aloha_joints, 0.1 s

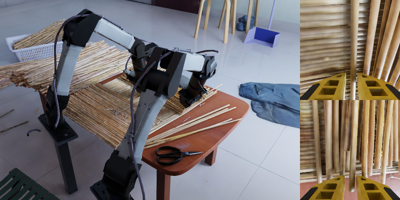R joints 18 134 112 -54 -19 -73, 470 -20 43, 12 40 -91, 99 3 14, 13. L joints -6 115 80 -43 -1 -99, 411 193 21, 19 0 -98, 98 7 19, 13. Camera -242 -688 671, 52 67 -53, 79 -61 0
[-0.102, 2.015, 1.388, -0.759, -0.017, -1.734, 0.14, 0.307, 2.345, 1.962, -0.938, -0.337, -1.278, 0.14]

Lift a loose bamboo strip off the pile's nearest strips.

[-0.102, 2.015, 1.388, -0.759, -0.017, -1.734, 0.12, 0.404, 2.190, 1.868, -0.948, -0.225, -1.208, 0.11]
